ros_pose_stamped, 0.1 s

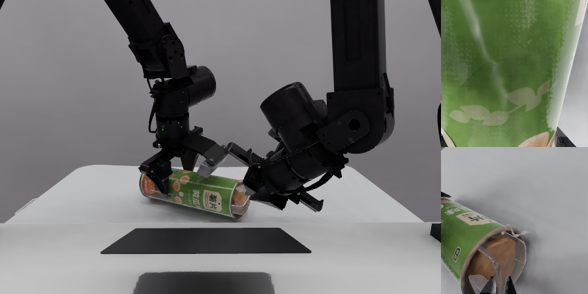R 238 -67 52, 70 41 -59, 0 -82 -57, 7. L 327 66 42, 25 -1 -97, -83 51 -22, 69. Camera -319 -10 267, 97 -1 -23, -1 -100 0
right_pose: {position: {x: 0.2378, y: -0.0665, z: 0.0516}, orientation: {x: -0.884, y: 0.115, z: -0.359, w: 0.276}}
right_gripper: {position: 0.0073}
left_pose: {position: {x: 0.3272, y: 0.0657, z: 0.0418}, orientation: {x: -0.489, y: 0.863, z: -0.066, w: 0.109}}
left_gripper: {position: 0.0688}

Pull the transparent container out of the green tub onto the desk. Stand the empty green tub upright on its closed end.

right_pose: {position: {x: 0.2251, y: -0.1024, z: 0.0537}, orientation: {x: -0.907, y: 0.141, z: -0.312, w: 0.247}}
right_gripper: {position: 0.0000}
left_pose: {position: {x: 0.3290, y: 0.0675, z: 0.0497}, orientation: {x: -0.499, y: 0.856, z: -0.063, w: 0.116}}
left_gripper: {position: 0.0582}
